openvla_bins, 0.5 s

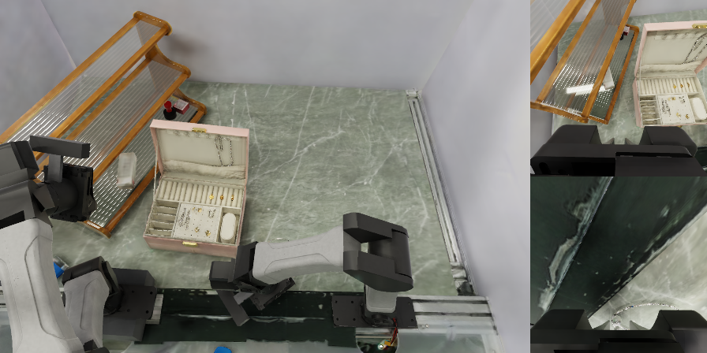R 54 241 909, 20 35 91, -57 -72 40, 30. L -356 62 743, 8 -13 99, 99 16 -5, 16. Camera 922, 4 -52 -85

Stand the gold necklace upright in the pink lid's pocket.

128 128 128 128 128 128 101 128 128 128 128 128 128 56
